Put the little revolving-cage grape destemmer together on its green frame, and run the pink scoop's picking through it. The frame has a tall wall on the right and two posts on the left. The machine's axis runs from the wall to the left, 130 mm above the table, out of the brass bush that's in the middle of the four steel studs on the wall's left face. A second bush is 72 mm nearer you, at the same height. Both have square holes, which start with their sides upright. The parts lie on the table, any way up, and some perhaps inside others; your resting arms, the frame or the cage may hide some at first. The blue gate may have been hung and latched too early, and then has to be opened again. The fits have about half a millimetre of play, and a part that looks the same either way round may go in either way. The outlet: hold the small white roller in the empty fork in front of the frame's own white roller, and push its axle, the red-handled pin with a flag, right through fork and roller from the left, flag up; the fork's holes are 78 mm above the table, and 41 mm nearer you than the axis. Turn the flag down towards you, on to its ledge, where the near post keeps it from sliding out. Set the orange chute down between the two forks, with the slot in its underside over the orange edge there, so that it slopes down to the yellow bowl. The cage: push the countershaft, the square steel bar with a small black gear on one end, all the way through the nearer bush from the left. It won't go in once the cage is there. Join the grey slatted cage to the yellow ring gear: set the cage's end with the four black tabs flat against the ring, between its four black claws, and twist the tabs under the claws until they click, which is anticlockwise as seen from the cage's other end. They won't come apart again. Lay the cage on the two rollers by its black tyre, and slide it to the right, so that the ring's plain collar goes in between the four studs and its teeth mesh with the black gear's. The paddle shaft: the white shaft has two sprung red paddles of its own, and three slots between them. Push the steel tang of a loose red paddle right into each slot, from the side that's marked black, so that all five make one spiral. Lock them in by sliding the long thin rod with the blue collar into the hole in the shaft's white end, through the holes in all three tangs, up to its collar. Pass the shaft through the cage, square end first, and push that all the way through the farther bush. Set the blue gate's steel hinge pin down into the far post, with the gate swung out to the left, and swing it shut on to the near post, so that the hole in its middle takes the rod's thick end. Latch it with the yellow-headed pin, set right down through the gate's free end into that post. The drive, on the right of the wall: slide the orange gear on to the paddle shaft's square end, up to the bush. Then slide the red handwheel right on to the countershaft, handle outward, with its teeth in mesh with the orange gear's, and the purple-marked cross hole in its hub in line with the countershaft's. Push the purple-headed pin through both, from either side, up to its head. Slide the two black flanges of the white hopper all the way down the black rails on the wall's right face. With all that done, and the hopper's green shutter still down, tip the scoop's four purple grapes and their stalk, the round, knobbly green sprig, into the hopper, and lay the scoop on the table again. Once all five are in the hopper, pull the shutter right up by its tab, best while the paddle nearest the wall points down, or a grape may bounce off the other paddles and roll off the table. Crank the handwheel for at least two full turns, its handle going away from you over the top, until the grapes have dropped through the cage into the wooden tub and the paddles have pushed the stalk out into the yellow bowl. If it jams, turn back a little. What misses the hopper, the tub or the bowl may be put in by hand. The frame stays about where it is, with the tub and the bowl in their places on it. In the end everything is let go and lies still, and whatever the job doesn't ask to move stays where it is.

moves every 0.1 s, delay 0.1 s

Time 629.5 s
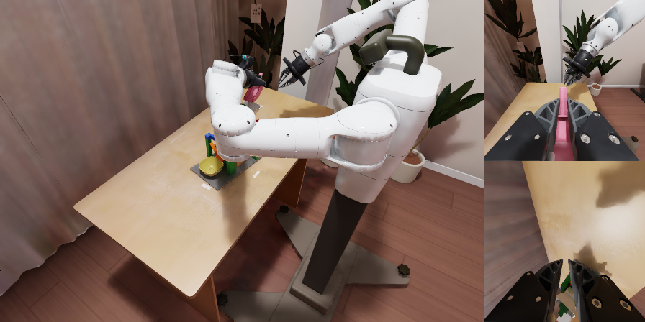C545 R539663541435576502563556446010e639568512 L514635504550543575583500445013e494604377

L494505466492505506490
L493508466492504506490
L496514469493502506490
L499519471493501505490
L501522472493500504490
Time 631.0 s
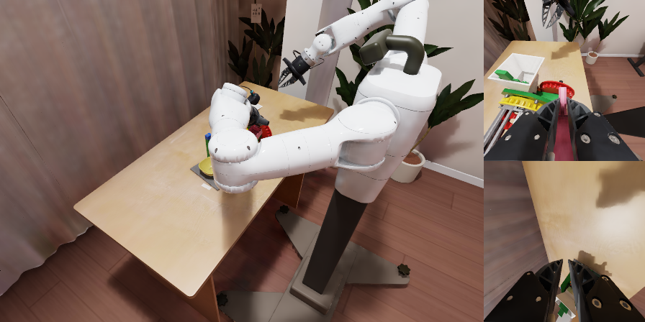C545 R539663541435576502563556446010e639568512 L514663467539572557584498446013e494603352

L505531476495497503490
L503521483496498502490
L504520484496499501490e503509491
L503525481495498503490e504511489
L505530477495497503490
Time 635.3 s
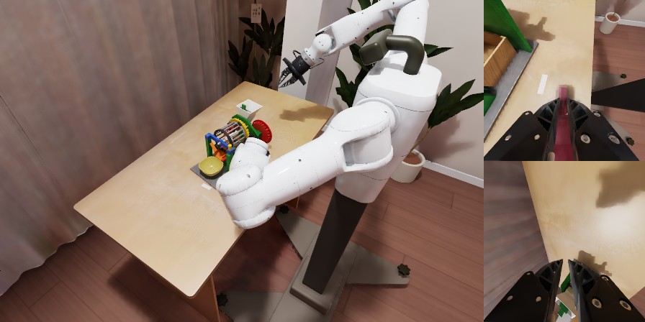C545 R539663541435576502563556446015e638568512 L519711438520589542591499459015e500617341

R497508487493499500516 L498493495500500500519
R495516474486498500500 L496484491
R497515479489499500500 L496484494
R497515480489499500500 L494478498
R495517473485497500500 L493470498500501501500
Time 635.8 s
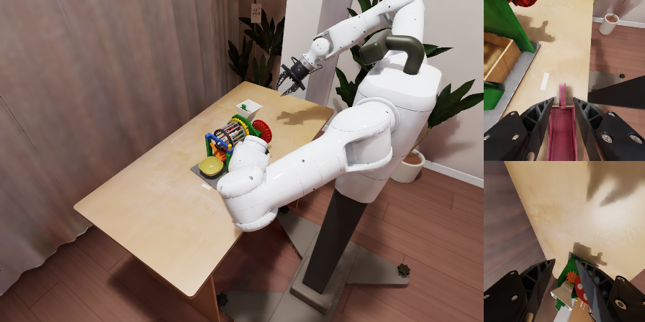C545 R538668533435575490564547439036e637572514 L518706435520589542591498459036e501614338

R497515479488498500500 L492474500
R497513482490499499500 L493476512500503501500
R496514478488498500500 L492475521499504501500
R496515477488498500500 L489473527500504503500
R497516477488498499500 L490474526499504503500
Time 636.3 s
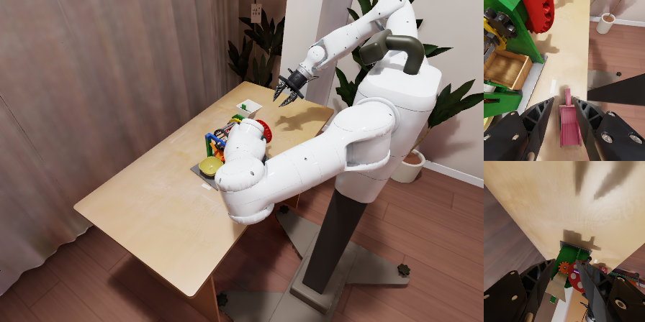C545 R536675521436571471566532432036e632578517 L514694439521590538589499455036e499609340

R496515476487497499500 L491473527499505502500
R497516477488498499500 L489473527499505502500
R497517477488498499500 L488474527499504503500
R496517475487498500500 L489474528499504503500
R496516477488498500500 L490474527499504502500
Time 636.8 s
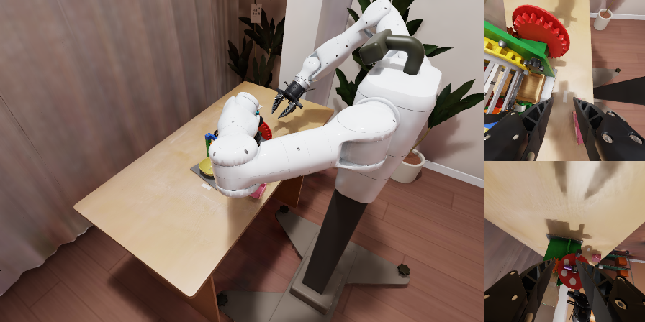C545 R534682509437562453569516429036e623585520 L510682451521592533586499448036e494604353

R497516476488497499500 L489474527499504503500
R496516476487497499500 L488473527499505503500
R497517476488498499500 L490474527499505502500
R499511487493499500500 L489475526499504503500
R500504495 L489475526498504503500e503475531
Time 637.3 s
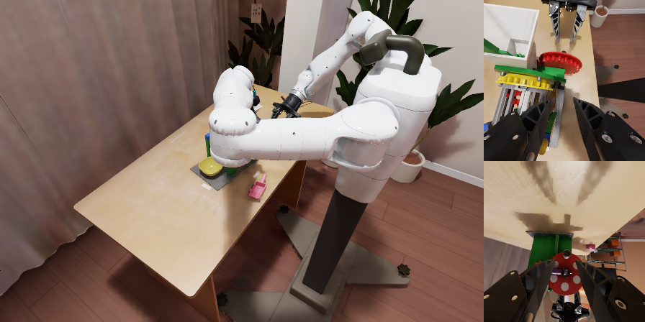C545 R532689498439551439571500430036e615594521 L506669464521594528581500441036e493596368

L489475526498504502500e505474531
L488474525499504503500
L489475525499504503500
L490477524498504502500
L493485516499502502500
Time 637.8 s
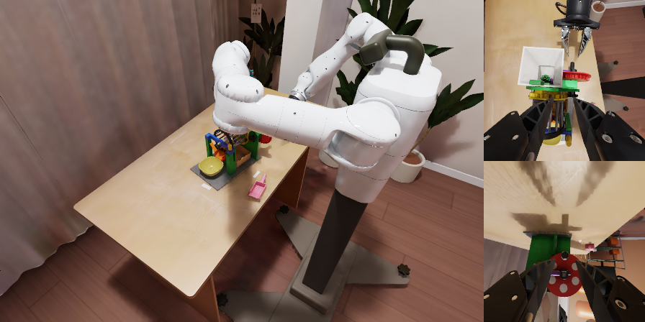C545 R532690497440550438572500430036e614595521 L501656478520595522576499435036e496586384

L493488512500502502500
L495489511
L494488512499502501500
L495491510
L496492508500501502500
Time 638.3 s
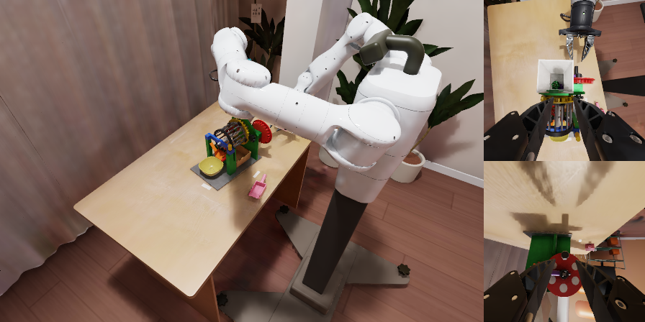C545 R532690497440550438572500430036e614595521 L499651483519596521574500433036e499582392

L497494506
L497494505500502501500
L497495505
L497495505e507491509
L497495505499501501500e507491509
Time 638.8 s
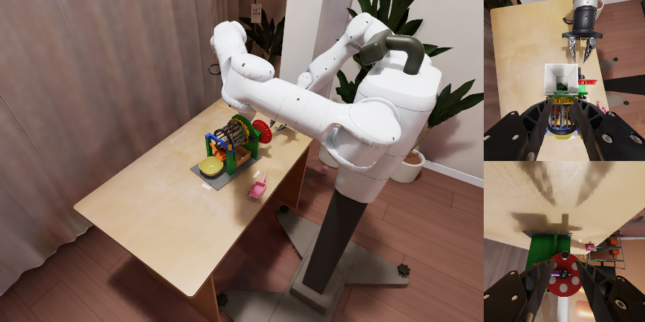C545 R532690497439550438572500430036e614595521 L498648486519596520573500431036e501581396

L496497502
L499499501
hold
hold
R494504495500500500494
R489508491500500500494
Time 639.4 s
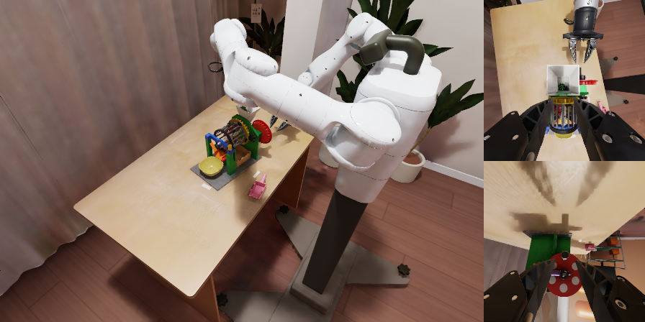C545 R531691496439550438571500430035e613595521 L498647487518597519573500431036e503579398

R491507490
R494506493
R495506494
R495505494
R497503496
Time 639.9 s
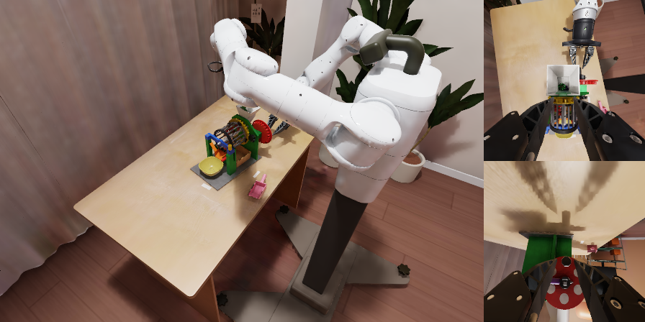C545 R527693493439550438572500430031e609597521 L498647487518597519572501431036e503579398

R497503497
R496504496
R496504495
R496504495
R498503497
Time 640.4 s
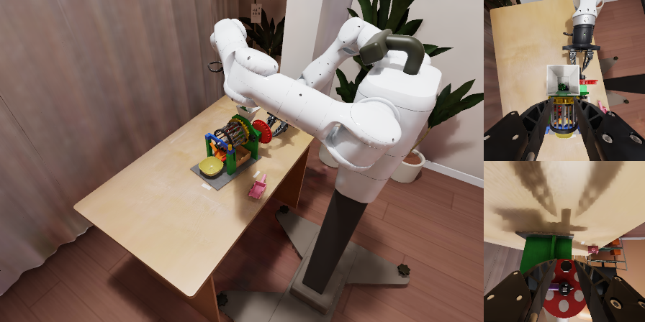C545 R525695491439550438572500430031e607598520 L498647487518597519572501431036e503579398

hold
hold
hold
hold
R500500500501500500469
R500500500501500500469
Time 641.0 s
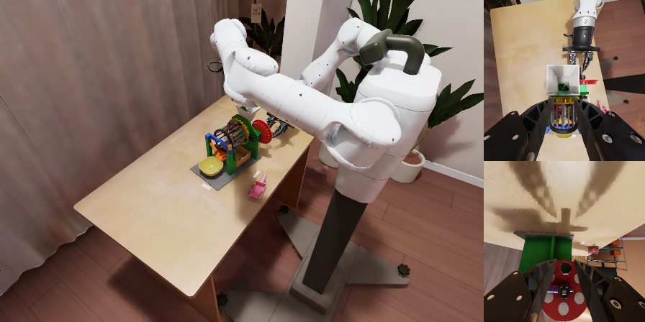C545 R525695490439550438571500430017e606599520 L498647487518597519572501431036e503579398

R501500500500500499483
R500500500500500499485
R500500501500500500485
R500500500500500500485
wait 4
R502500498
R505499496
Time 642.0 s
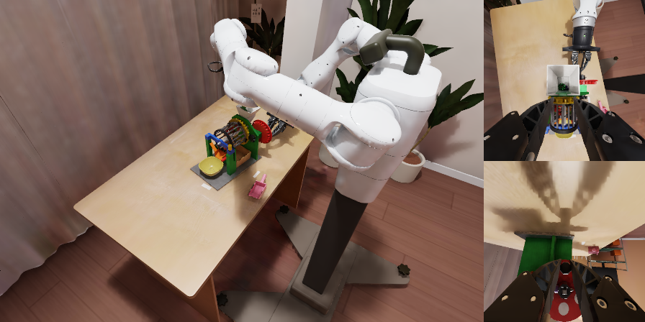C545 R525695490439550438572500430016e606598520 L498647487518597519572501431036e503579398

R506499495
R506499495
R506499495
R504499497
R504498497
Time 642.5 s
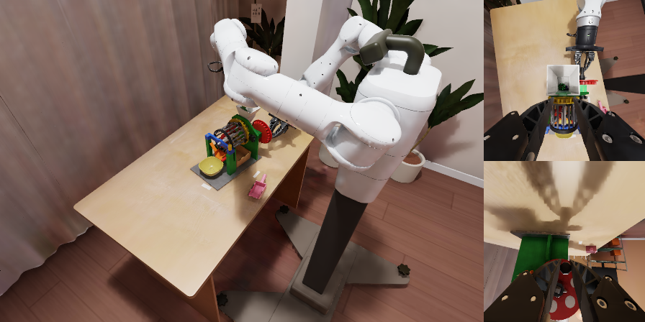C545 R527695488439550438571500430016e608597521 L498647487518597519572501431036e503579398

R505497496
R506496495
R506496495
R505496496
R503497497
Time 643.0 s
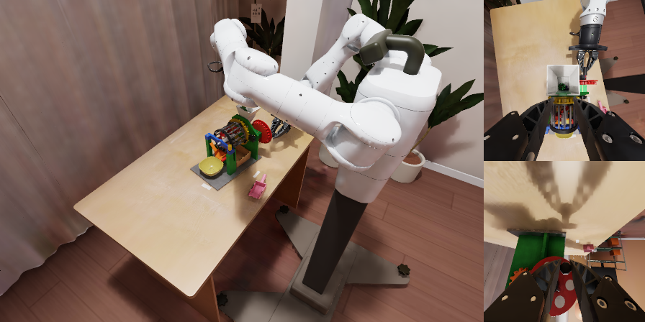C545 R529693486439550438571500430016e610595521 L498647487518597519572501431036e503579398

R502499499
hold
hold
hold
R504496497
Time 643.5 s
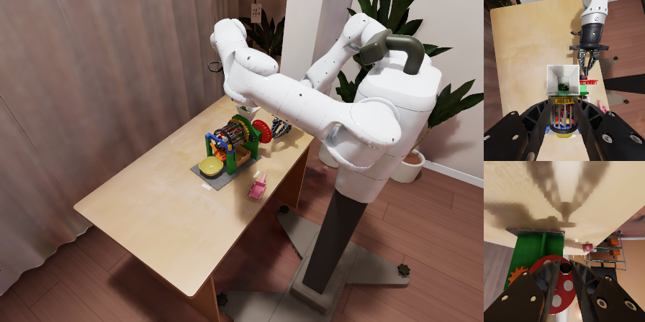C545 R530693485439550438571500430016e611594521 L498647487518597519572501431036e503579398

R506491494
R506488494
R506486495
R504485497
R502484498
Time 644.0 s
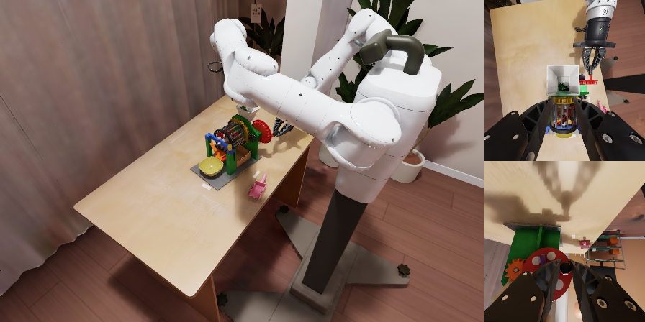C545 R532688483439550438571500430016e615591521 L498647487518597519572501431036e503579398

R500484500
R498484501
R496484503
R494484505
R492486507
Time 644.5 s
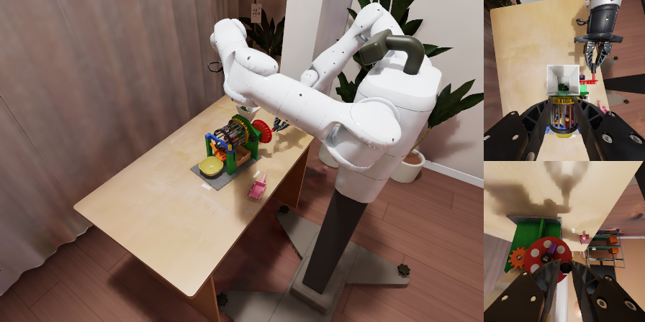C545 R532680484440550438572500430016e619587521 L498647487518597519572501431036e503579398

R491487508
R489489510
R487490511
R486493512
R486496513
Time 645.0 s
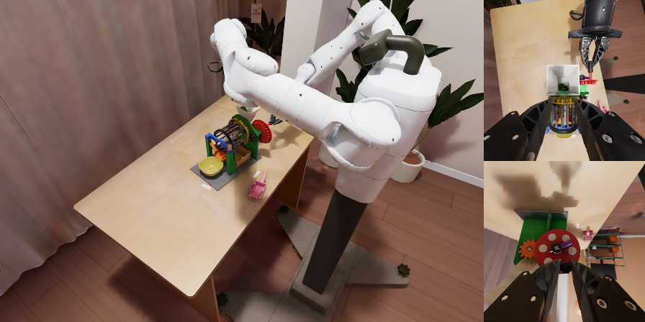C545 R528675487440550438572499430016e618585520 L498647487518597519572501431036e503579398

R486500513
R487502513
R488505511
R489508510
R490510509
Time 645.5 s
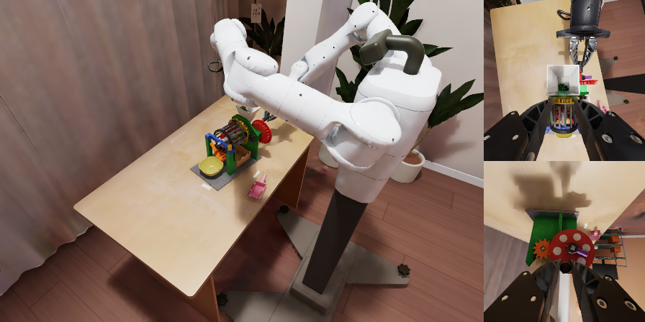C545 R522676493440550438572500430016e613587520 L498647487518597519572501431036e503579398

R491512508
R493512506
R496512504
R497510503
R498506502
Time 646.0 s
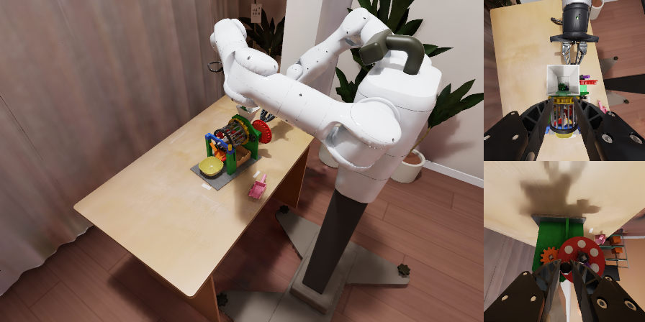C545 R518681497439550438571500430016e607591520 L498647487518597519572501431036e503579398

R499505501
R499507501
R499508501
R499508500
R499506500
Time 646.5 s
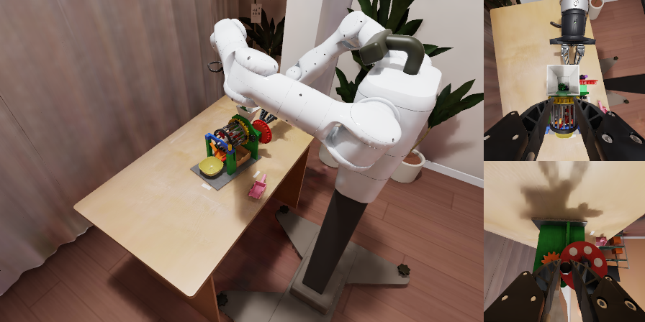C545 R517684497439550438571500430016e605593520 L498647487518597519572501431036e503579398

R500504500
hold
hold
hold
L501509502500500499494
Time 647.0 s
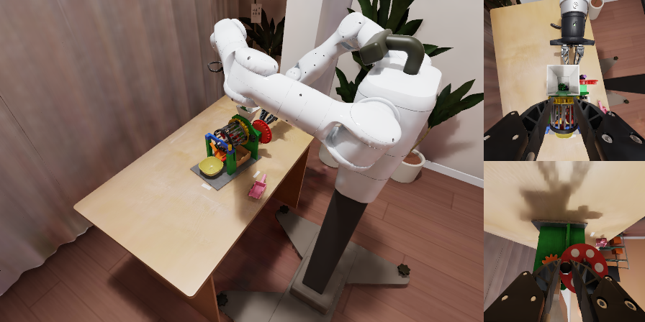C545 R517685497439550438571500430016e605594520 L498647487518597519572501431036e503579398

L502516503500500499494
L503515502
L504512502
L504511502
L504511502
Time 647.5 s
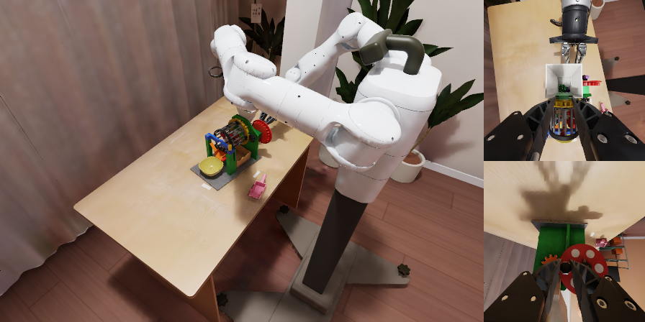C545 R517685497439550438571500430016e605594520 L498652488518596520572500431031e502581399

L503508501
L502507501
L502507501
L503508501
L503509502
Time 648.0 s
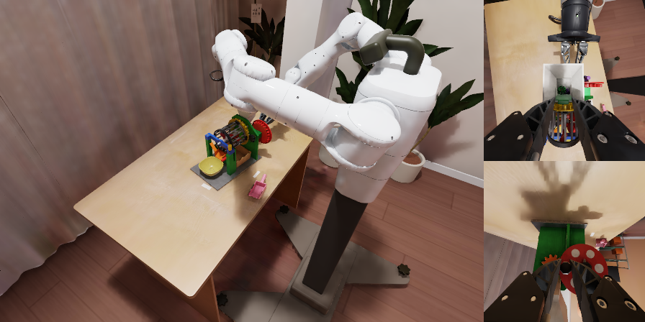C545 R517685497439550438571500430016e605594520 L499656489518596520572500431031e502583399

L503506501
L501503500
hold
hold
hold
L500501500500500500469
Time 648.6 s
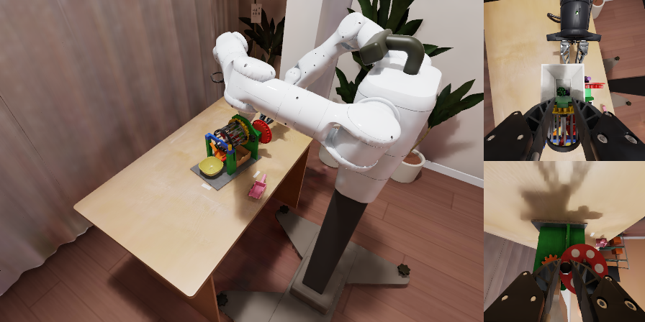C545 R517685497439550438571500430016e605594520 L499657489518596519572500431031e502584400

L500501500500500500469
L500501500500500500483
L500501500500500500483
L500500500500500500483
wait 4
L500497500
L500494500
L500492500
L500491501
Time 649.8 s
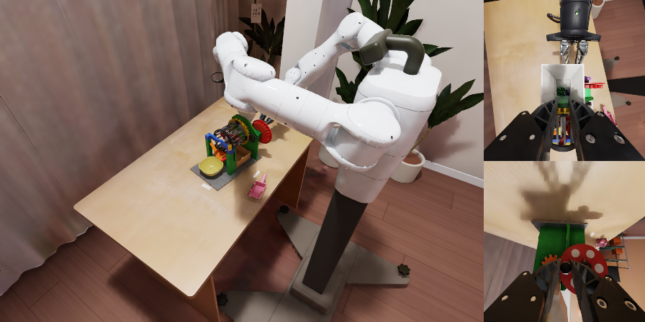C545 R517685497439550438571500430016e605594520 L499657489518596519572500431018e502584400

L500491501
L500490501
L500489500
L500491500
L500491501
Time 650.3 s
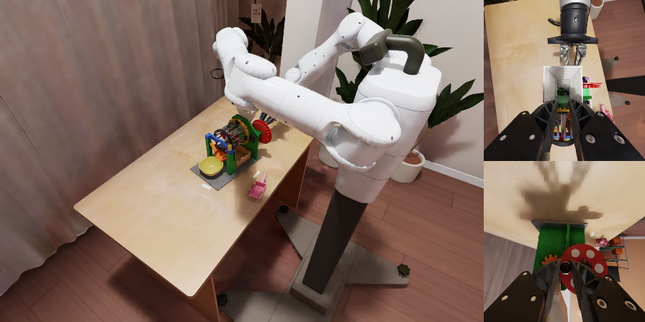C545 R517685497439550438571500430016e605594520 L499653489518596519572500431018e503582400

L500490501
L500489501
L500490501
L500491500
L500490500
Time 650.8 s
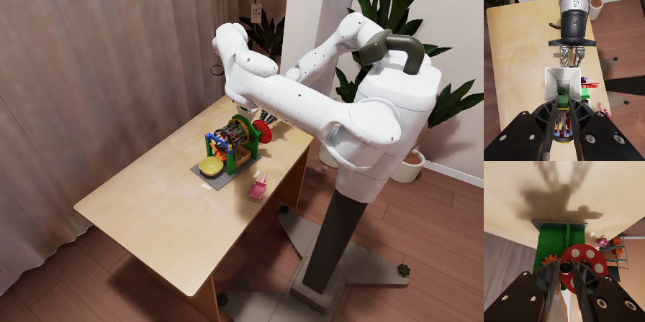C545 R517685497439550438571500430016e605594520 L499650489518596519572500431018e503580400

L500489501e504489500
L500490501e504489500
L500494500
L500497500
L500498500
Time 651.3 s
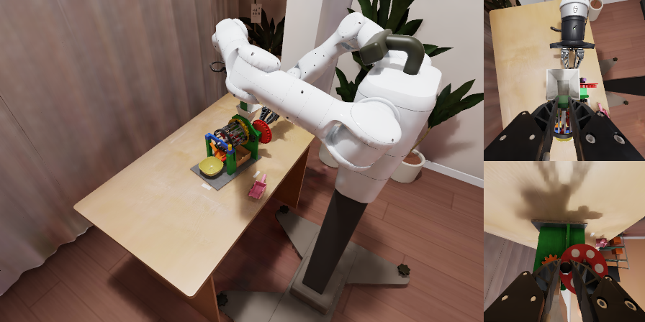C545 R517685497439550438571500430016e605594520 L499647489518596519572500431018e504578400

L500498500
L500498500
hold
hold
hold
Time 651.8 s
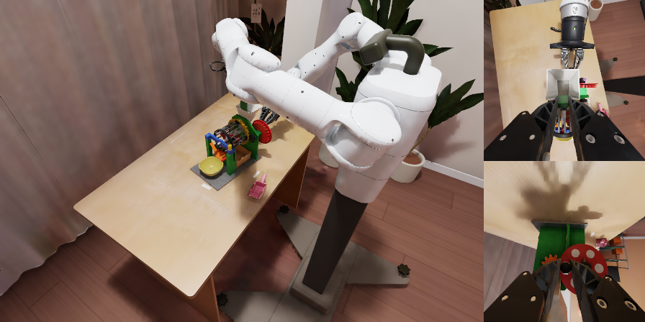C545 R517685497439550438571500430016e605594520 L499647489518596519572500431018e504577400

hold
hold
L500500500500500500514
L500500500500500500512
L500500500500500500509
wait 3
L498489498
L496477496
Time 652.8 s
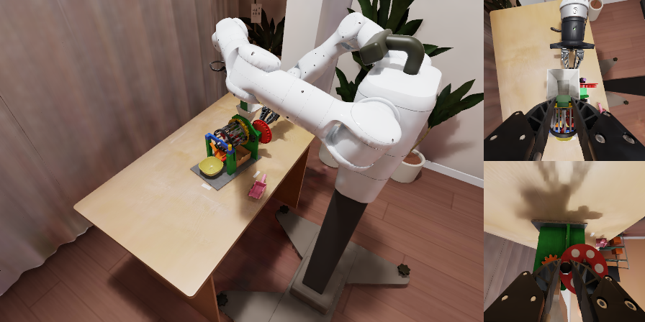C545 R517685497439550438571500430016e605594520 L499646489519596519572500431028e504577399

L493473493502501502500
L492475490502503504500
L496496484504508508500
L498516481506512511500
L502527477505514511500
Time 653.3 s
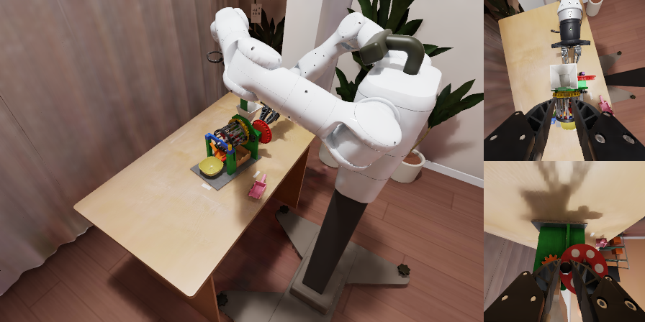C545 R517685497439550438571500430016e605594520 L496639483512597523566510426028e503572392

L502527477505514512500
L502527477505514512500
L502527477505514511500
L501528477505513511500
L501528476504513511500
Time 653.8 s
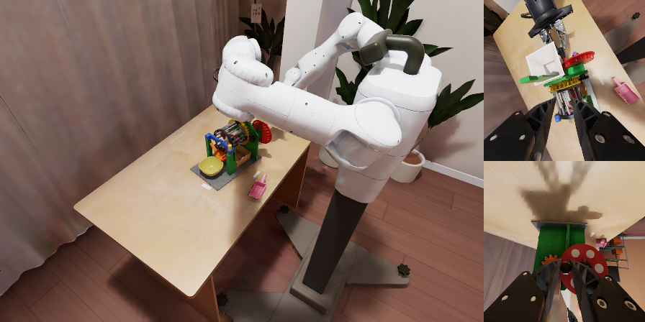C545 R517685497439550438571500430016e605594520 L495652473497595532541531414028e498574375

L502528476504514511500
L502528477505513512500
L502528477505513511500
L503529476505513511500
L502527478504512510500
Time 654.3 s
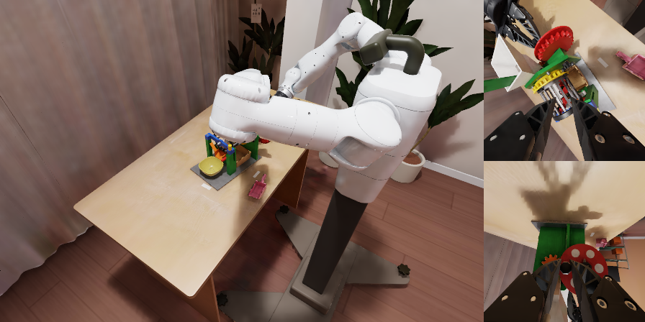C545 R517685497439550438571500430016e605594520 L494667462483587546507548412028e496578361

L504524480503510508500
L502519485503508506500
L502512490501504503500
L501510492501503502500
L500509493502504504500e500508491
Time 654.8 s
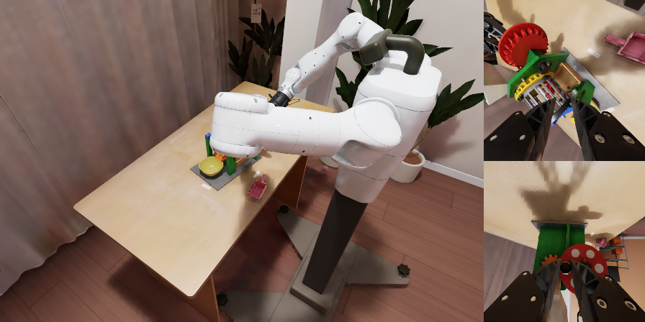C545 R517685497439550438571500430016e605594520 L495674455481583552492551415028e496581354

L501511491501504503500
L502508494501503502500
L501507494501503502500
L501507495501503502500
L501508494500502502500
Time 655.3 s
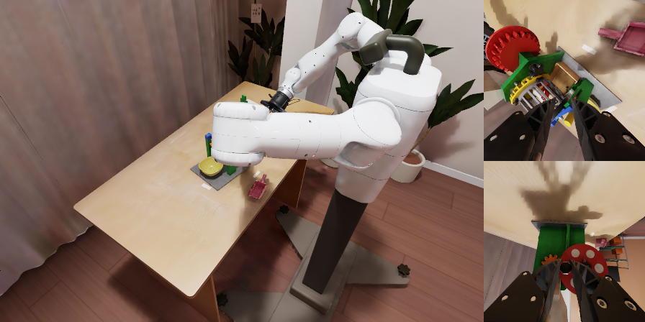C545 R517685497439550438571500430016e605594520 L495678453480581556483553417028e496583351

L501507495500502502500
L501504497
L501502498
hold
hold
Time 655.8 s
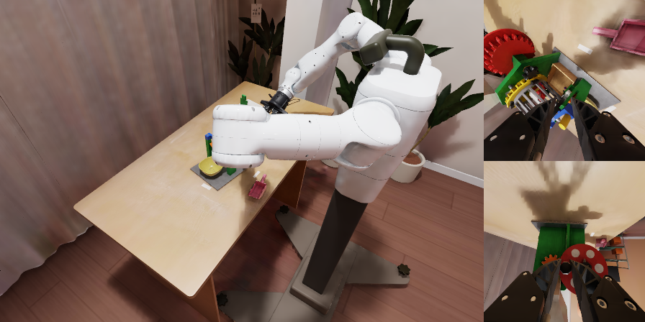C545 R517685497439550438571500430016e605594520 L495680451479580556480553417028e496584350

hold
R500503500
R500506499
R501507499
R501507499
R501508499
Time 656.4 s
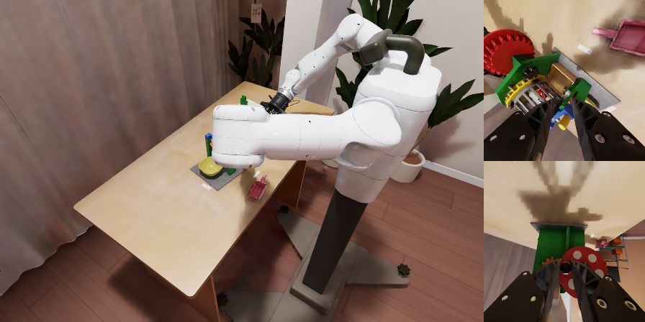C545 R518687497439550438571500430016e604595520 L495680451479580556480553417028e496584350

R502508498
R502507498
R503507497
R503507497
R503508497
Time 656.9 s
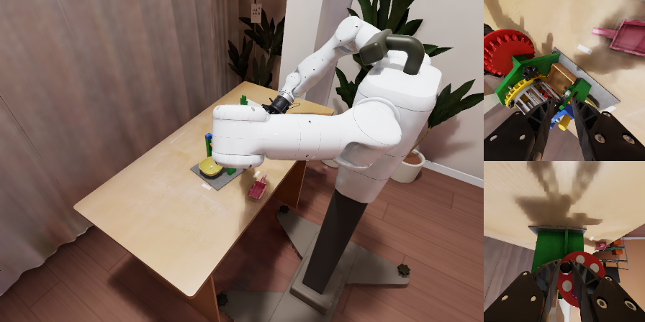C545 R518690496439550438571500430016e603597520 L495680451479580556480553417028e496584350

R503505498
R503504497
R504505496
R505506496
R505505496
